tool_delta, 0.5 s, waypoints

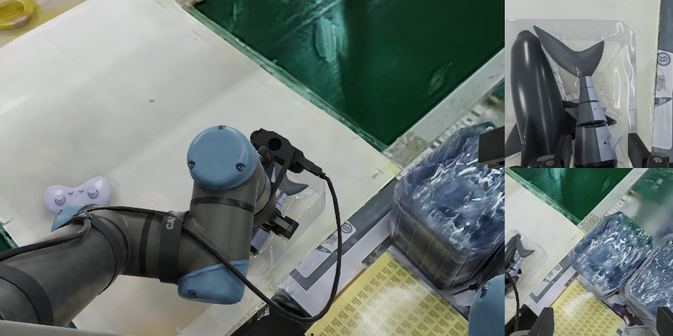R 282 469 329, 5 88 47, 100 0 -10, 87. L 22 820 462, 21 94 28, 80 0 -60, 54. Camera 899, 0 82 57, 100 0 0

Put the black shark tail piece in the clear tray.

L509500472500500500534
